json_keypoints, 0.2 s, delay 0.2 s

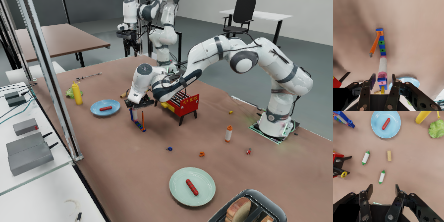R 366 -423 306, 2 -2 -100, 31 -95 3, 59. L 599 -49 131, -7 -50 -86, 99 -15 1, 42. Camera 1126 908 806, -53 -65 -55, -78 63 0
{"right": {"points": [363.6, -420.1, 426.4, 353.4, -385.4, 305.3, 378.3, -460.4, 307.6]}, "left": {"points": [606.5, 10.6, 234.8, 629.4, -54.1, 131.5, 567.7, -44.7, 130.8]}}

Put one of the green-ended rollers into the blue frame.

{"right": {"points": [401.6, -376.3, 381.8, 393.7, -341.6, 260.7, 410.2, -417.8, 262.9]}, "left": {"points": [607.9, 24.6, 274.2, 628.7, -40.0, 170.5, 567.3, -30.5, 170.9]}}
